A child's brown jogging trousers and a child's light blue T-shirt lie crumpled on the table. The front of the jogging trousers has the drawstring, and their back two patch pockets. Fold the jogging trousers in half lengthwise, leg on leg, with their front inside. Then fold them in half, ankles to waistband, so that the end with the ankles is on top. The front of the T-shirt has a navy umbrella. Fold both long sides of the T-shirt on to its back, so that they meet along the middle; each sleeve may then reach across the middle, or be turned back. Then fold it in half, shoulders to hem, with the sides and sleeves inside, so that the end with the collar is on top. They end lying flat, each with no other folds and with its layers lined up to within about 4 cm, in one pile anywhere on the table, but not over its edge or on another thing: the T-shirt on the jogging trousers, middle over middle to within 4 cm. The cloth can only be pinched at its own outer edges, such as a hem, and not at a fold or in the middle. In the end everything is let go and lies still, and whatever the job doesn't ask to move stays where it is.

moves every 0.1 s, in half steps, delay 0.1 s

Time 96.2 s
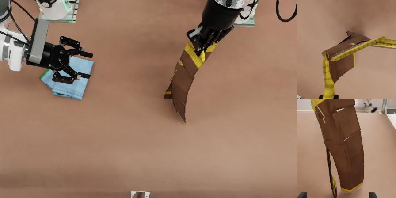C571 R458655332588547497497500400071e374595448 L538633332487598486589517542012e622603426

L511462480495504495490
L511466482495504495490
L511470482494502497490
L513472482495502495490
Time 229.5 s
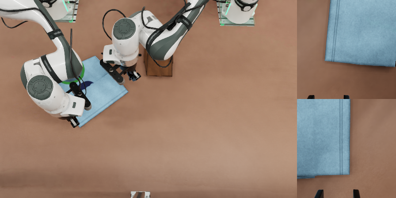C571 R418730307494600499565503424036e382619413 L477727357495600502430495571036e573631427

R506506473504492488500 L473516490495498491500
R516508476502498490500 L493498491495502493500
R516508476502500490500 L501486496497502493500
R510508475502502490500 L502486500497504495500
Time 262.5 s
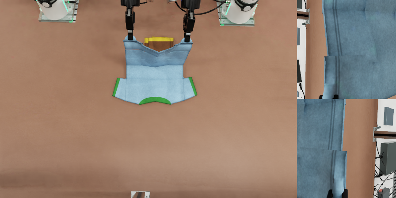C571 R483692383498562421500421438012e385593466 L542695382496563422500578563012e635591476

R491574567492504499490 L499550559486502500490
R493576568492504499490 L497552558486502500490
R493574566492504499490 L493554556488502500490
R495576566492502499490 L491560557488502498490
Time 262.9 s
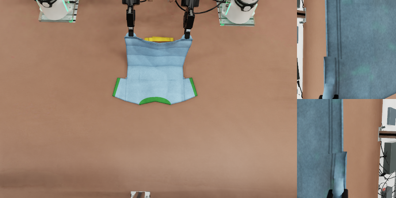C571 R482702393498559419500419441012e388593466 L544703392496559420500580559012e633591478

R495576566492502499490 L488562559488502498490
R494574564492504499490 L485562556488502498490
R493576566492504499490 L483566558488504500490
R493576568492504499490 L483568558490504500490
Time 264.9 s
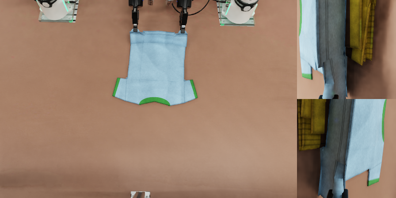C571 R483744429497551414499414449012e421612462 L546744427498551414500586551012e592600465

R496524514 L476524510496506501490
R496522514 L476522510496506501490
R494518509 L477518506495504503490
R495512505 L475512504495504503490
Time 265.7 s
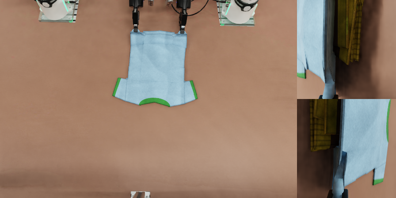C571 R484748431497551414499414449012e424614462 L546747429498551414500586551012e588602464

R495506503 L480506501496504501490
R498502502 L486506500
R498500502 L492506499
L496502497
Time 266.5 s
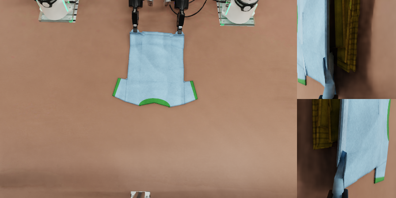C571 R483748431497550413498413450012e424615462 L543749429496549413500587549012e585604463

L502496500
L502496500
L502496500
L502496500
L502496500
R500500490 L501498492
R499502482 L503498484
R499502484 L503498484
R499504482 L503500480
R499506482 L504502478
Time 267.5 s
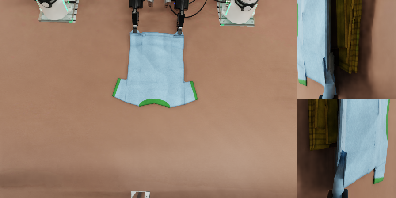C571 R483748430497550413498413450012e424615461 L543748428496549413500587549012e585604463

R499506482 L505504481
R497508479 L505506479
R498510477 L507508479
R497512479 L507508479
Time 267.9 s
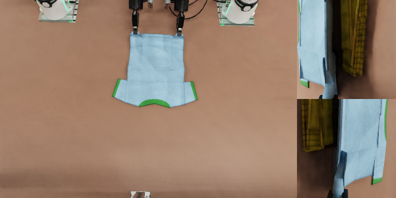C571 R483748427497549413497413451012e424615460 L542748425495548412500588548012e585604462

R498512486 L509508483
R497514491 L508508489
R498514498 L509508493
R498514500506498503490 L509508495
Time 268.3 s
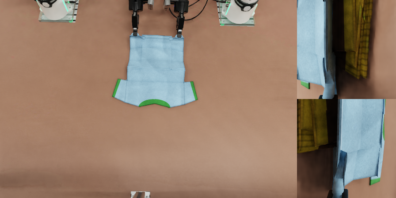C571 R483748425496548413497412452012e424615460 L542748423495548412500588548012e585604462

R498514500506498503490 L509508497
R498514500506498503490 L509508497
R498512498 L509506495
R498508498 L507504497
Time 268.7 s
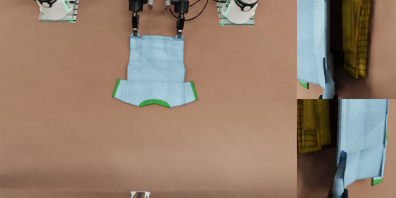C571 R483749425497550413497413450012e424615460 L543749423495549413500587549012e585604461

L504500499
hold
hold
hold
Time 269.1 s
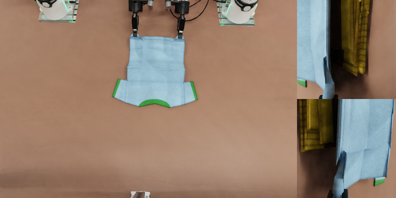C571 R483750425497551414498414449012e424615459 L544750423496550413500587550012e585604461

hold
hold
hold
hold
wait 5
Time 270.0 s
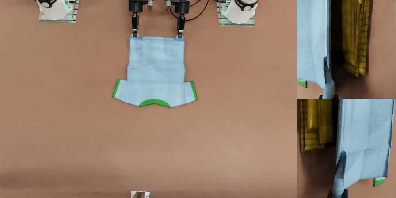C571 R483750425497551414498414449012e424615459 L543749423495549413500587549012e585604461

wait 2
R500498502498500500527 L500502500500500500521
R500498502498500500527 L500502500500500500521
R500498500498500500527 L500502500500500500521
R500498500498500500515 L500502500500500500512
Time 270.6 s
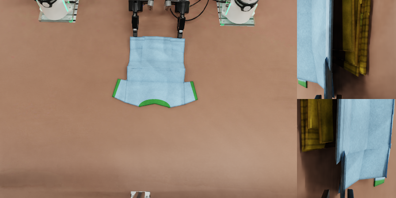C571 R483750425497551414499414449030e424615460 L543749423495549413500587549026e585604461

hold
hold
hold
hold
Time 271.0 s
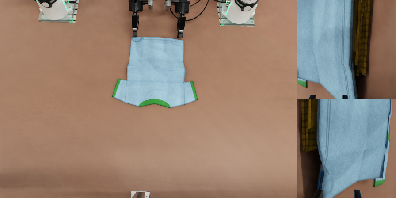C571 R483750425497550414499414450039e424615460 L543749423495549413500587549033e585604461

hold
hold
hold
hold
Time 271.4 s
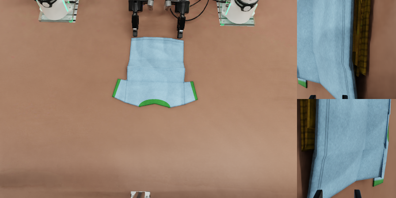C571 R483749425497550413499413450039e424615460 L543749423495549413500587549033e585604461

R498480514 L499490518
R498460528 L500478536
R493452515517500497500 L498462524504500499500
R488446498533500495500 L499446506508498499500
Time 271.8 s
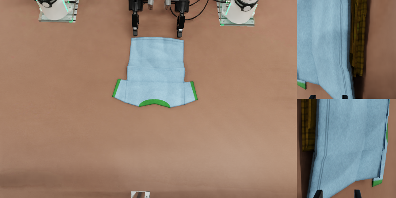C571 R483749426498550413499413450039e423614460 L543749425494550414500587550033e586603462

R478442470547500496500 L499434471516496499500
R468438446555500497500 L499428445525496496500
R460436433558500495500 L498426425529494495500
R457436430556500495500 L500426413531494495500
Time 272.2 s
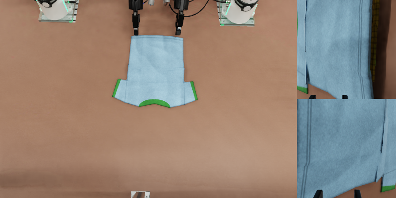C571 R484744423499566425498425434039e413606458 L540743422493556418500583556033e595598463

R465450456539498494500 L502444439523494498500
R469452456539498494500 L501450445521496497500
R472456459543498495500 L496456449523498498500
R480464472535498496500 L496468465519498497500
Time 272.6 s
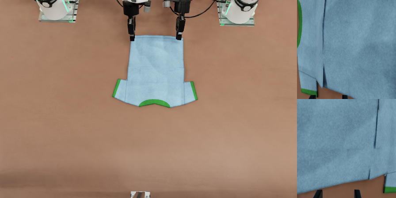C571 R480739413500582442497442418039e399599456 L539735410494565424500576565033e609593465

R483456455536498492500 L492464450523498498500
R482454448540498490500 L483458441525498498500
R486458463532498491500 L481464452521498497500
R485450445528496488500 L475460439520498499500
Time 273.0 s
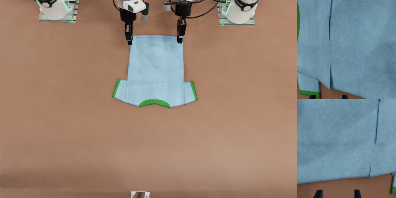C571 R478736406501592460497460408039e393597455 L540731403495572431501569572033e614592465

R484446439529498486500 L470464434522498500500
R486452451524498488500 L470472447520498499500
R486446435513498482500 L469474442520498501500
R487444427505498479500 L469480444520500501500
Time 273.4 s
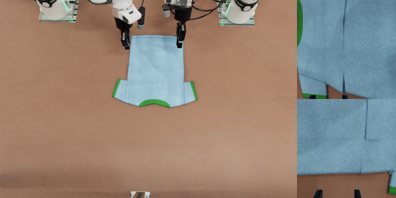C571 R475732398504597474496475403039e389596454 L538727395497578438500562578033e617592464

R485440419504496476500 L467484442520500499500
R484448435501498482500 L469488452516500501500
R481446430501498482500 L468496448518500499500
R481444428501498480500 L464502446520500499500
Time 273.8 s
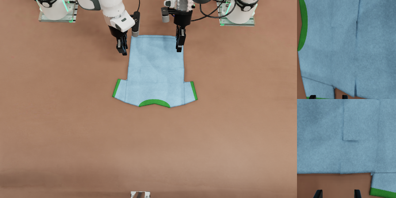C571 R473727388511597478496479402039e387595454 L537724388496582443500557582033e617592462

R481440416502498478500 L460506437522500500500
R483446428499498482500 L463508443518500501500
R484444422497500481500 L463510439518500501500
R486442421499498480500 L461510439518500499500
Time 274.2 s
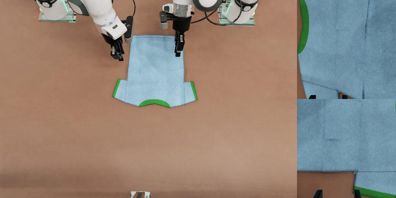C571 R470723378518596481495482402039e385595453 L535723381497586449499551586033e615593459

R486436411500498478500 L458508432520500499500
R488442423497498481500 L461508443516502501500
R482440422497500481500 L461508439516502501500
R480438424501500482500 L462510437518500501500
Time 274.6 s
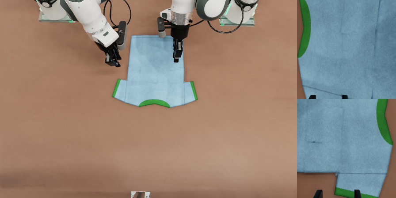C571 R468718368526595483495483402039e383595452 L533723375498590456499544590033e612594454

R477432417501498480500 L459508430520500501500
R481440432501498484500 L465508440516500501500
R476432435507498483500 L466512436516500499500
R473424441513498482500 L466514438518500499500
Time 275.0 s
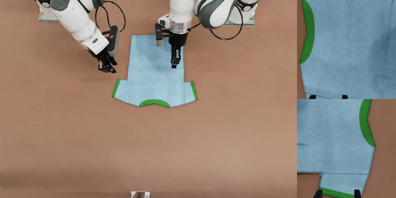C571 R464713359533593484494485401039e382595451 L530723368497593462499538593033e609596450

R467414438519496481500 L463514431520502499500
R474424445513496484500 L465512442516502499500
R471418451515496484500 L463516441518502499500
R472414459517496482500 L461520443520500499500
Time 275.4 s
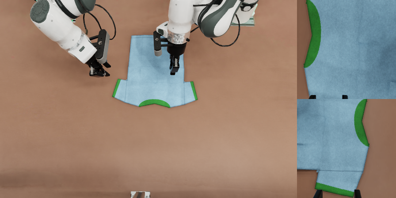C571 R459705352538592493495495400039e380595450 L529724360497595468499532595033e606598444

R468406458522494479500 L457522438522502500500
R474418461515496482500 L462520447518502501500
R473416457515496480500 L460524445518502501500
R474416457517496481500 L460530447520502501500
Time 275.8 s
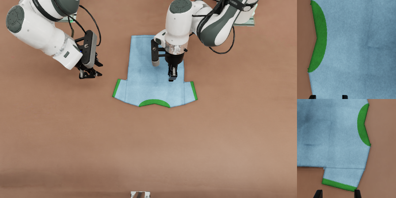C571 R453695348543590504497505400039e377595448 L527725353498597475498525597033e602602438

R471410455522494479500 L459532443522502502500
R481426456515494480500 L461526451520502501500
R480424450516494478500 L460532449520502501500
R478422450518494479500 L458534449522502504500
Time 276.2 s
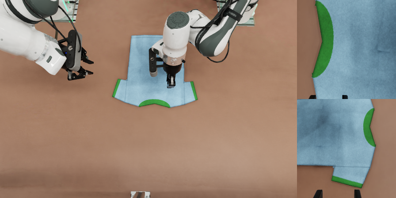C571 R447685346547587514500516401039e376596445 L525728346499598481498519598033e599606432

R476416449522494477500 L458536449524502504500
R482426450515496480500 L461532455520502503500
R484432451513496480500 L462532459518502503500
R489438456511496482500 L461530465517502505500
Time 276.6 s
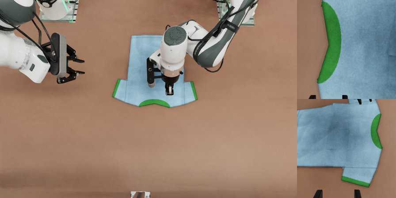C571 R441677342551583524503526404039e374598439 L523731340500599488498512599033e597612425

R492442462511496482500 L462526472517504505500
R494444463509498483500 L463524476515504505500
R496448465507498483500 L467520478515504507500
R499452467505500485500 L466518482513502506500
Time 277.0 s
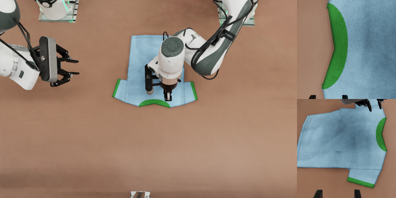C571 R438672340553579531506532406039e373601433 L522734336501600492497508600033e595616421

R499456469505500485500 L470518487513502506500
R501458472504502486500 L470516487513504506500
R500458474504502486500 L469516489513504506500
R498458473504502486500 L471516489513504506500
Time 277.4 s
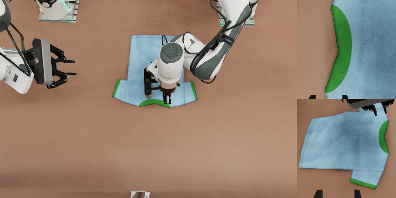C571 R437669338554577534508535407039e373603430 L521735333501600494497506600033e594619418

R502462476504502488500 L471516491511504506500
R504466478502504488500 L472514496509504506500
R507470479502504490500 L474512500509504506500
R507472481500504490500 L475510502509504506500
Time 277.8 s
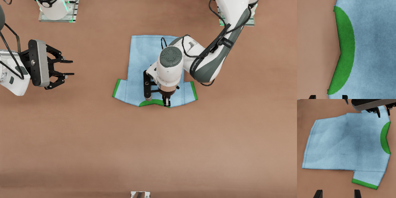C571 R436667337554576535509537407039e373604428 L521736332501600496497504600033e593621417

R507472483500504490500 L475510502509504506500
R507472483500504490500 L475510502509504506500
R505476485499504492500 L478510500507502505500
R502484488501502494500 L484508497
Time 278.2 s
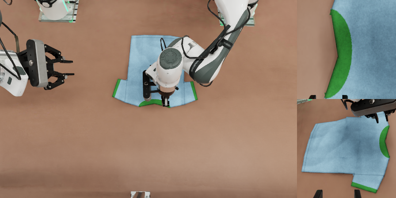C571 R437665336557575535509536407039e372604428 L519736332499600498498502600033e593622416

R501494494 L490504498
hold
R504502501 L500496502
R504502503 L502494502
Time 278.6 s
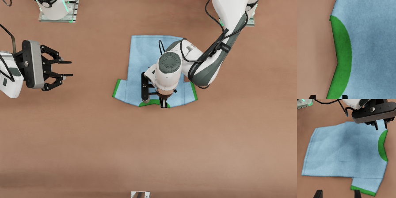C571 R436664335559573534509536407039e372605427 L517738332498600500498500600033e592624415

R504500503 L504496503
R502498502 L504496503
L504496503
L504496503
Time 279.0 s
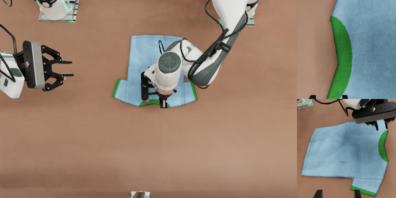C571 R437664335559573535509537407039e372605427 L517737332498600500498500600033e592624415

L504496503
L504496503
L504496503
L501508504498516498500
L499518506498532498500
L497534508498546498500
L495550505498550500500
L498568500498538500500
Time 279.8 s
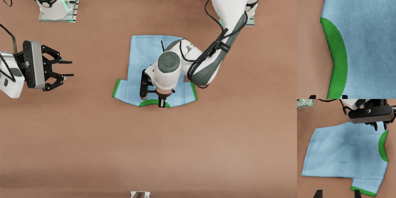C571 R437664335559573535509537407039e372605427 L517738333498600501513499599033e592625415

L499578494496522499500
L500578488496512499500
L500560486494506499500
L501550484494504499500
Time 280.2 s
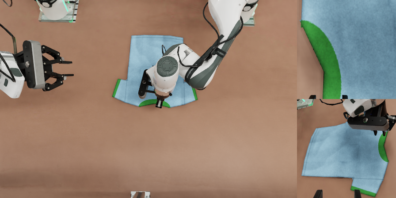C571 R437664335559573535509537407039e372605427 L516747335498600503524498597033e590628413

L501540482492504499500
L503536482492504499500
L503536482492504499500
L503536482494504499500
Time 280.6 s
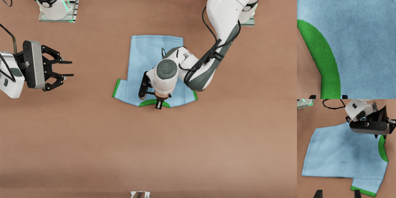C571 R437664335559573535509537407039e372605427 L516751335497600503524498597033e590630412

L503536482494504499500
L503536482494504499500
L503534480492504499500
L501528480492504499500
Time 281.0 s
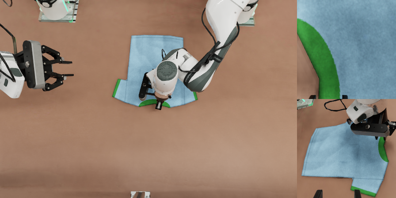C571 R437664335559573535509537407039e372605427 L516754335497600503525497597033e589631411

L501522480492504499500
L503518480492502497500
L503516480492502497500
L503516480492502497500
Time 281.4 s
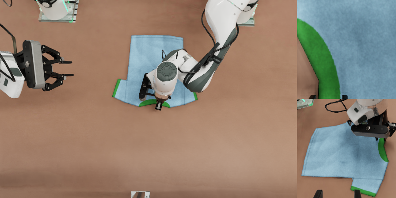C571 R437664335559573535509536407039e372605427 L516755335497600503525498597033e589632410

L501514484
L498510488
L497506493
L497500495
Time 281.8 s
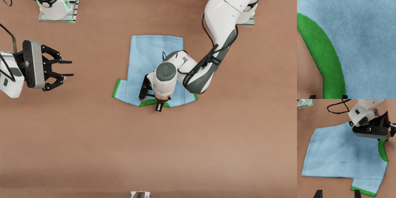C571 R437663335559573534509536407039e372605427 L517757333499600500526500596033e589633410

L496498499
L498496502
L499498504
hold
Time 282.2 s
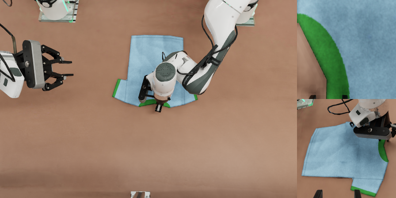C571 R437663335559573535509536407039e372605427 L516757332498600499526501597033e589634410

hold
hold
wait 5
L503500505502500500468
L503500507502500500468
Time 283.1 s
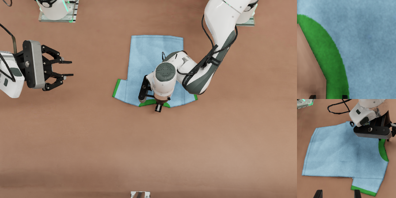C571 R437664335559573535509537407039e372605427 L516757333498600500525501597033e589633410

L503500507502500500468
L501500504500502500484
L501500504500502500489
L501498504500502500489
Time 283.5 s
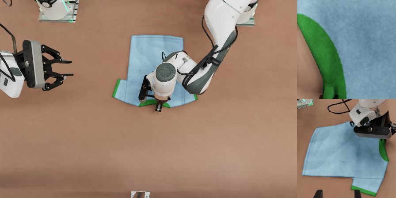C571 R437664335558573535509537407039e372605427 L516757333498600500525500597012e589633409

L502498502500502500489
hold
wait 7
L501496492
L503494482
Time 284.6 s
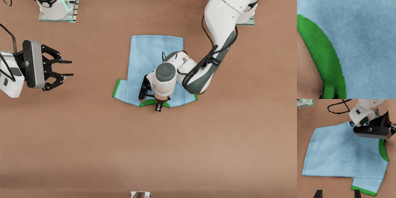C571 R437664335558573535509537407039e372605427 L516757333498600500526500596012e589633409

L504494476
L503496470
L499496469
L497498469
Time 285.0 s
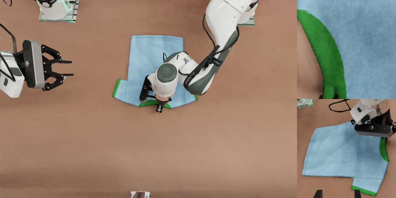C571 R437664335558573535509537407039e372605427 L517757331498600500527501596012e590633409

L495500469
L493502468
L490506472
L490510476
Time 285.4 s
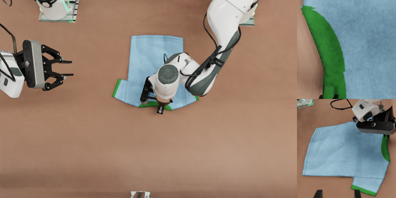C571 R437664335558573535509537407039e372605427 L518755329498600500527501596012e590633409

L489514480
L489516482
L488514484
L488512484
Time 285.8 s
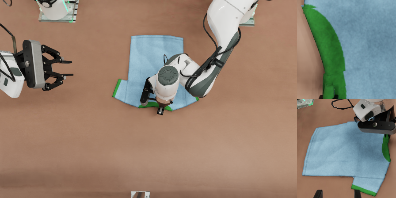C571 R437664335558573535509537407039e372605427 L518755328499600500527500596012e590634408

L488504484
L490496488
L493492493
L494490499
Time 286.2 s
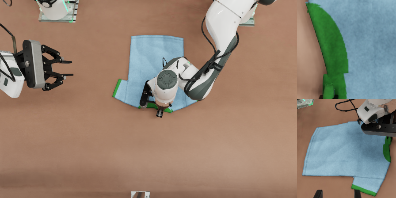C571 R437664335558573535509537407039e372605427 L517757326499600500526500596012e589638407

L497494504
L499496506
L501498506
L503498505
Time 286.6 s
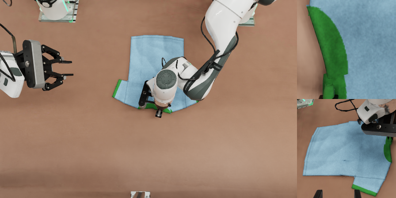C571 R437664335558573535509537407039e372605427 L516756326498600500527501596012e589638407

L505498505
L505498505
L503498505
L503498505
L501498506
L501498506
L501498506
L503498505
